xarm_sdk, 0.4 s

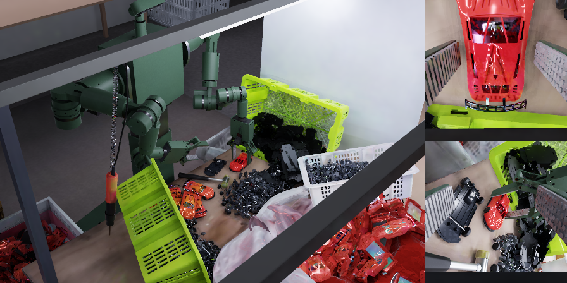R 249 45 112, 21 89 -40, 45 28 85, 76. L 363 191 23, 1 2 -100, -100 0 -1, 70. Camera 1213 -1298 1292, -46 68 -56, 83 56 0
right.set_servo_cartesian([248.6, 45.3, 112.4, 115.3, -19.8, 157.4])
right.set_gripper_position(763)
left.set_servo_cartesian([363.2, 191.2, 23.2, -179.4, 1.0, -90.2])
left.set_gripper_position(700)

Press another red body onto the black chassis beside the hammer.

right.set_servo_cartesian([248.5, 45.3, 112.2, 115.3, -19.8, 157.3])
right.set_gripper_position(782)
left.set_servo_cartesian([363.9, 191.3, 43.6, -179.3, 0.9, -90.2])
left.set_gripper_position(719)
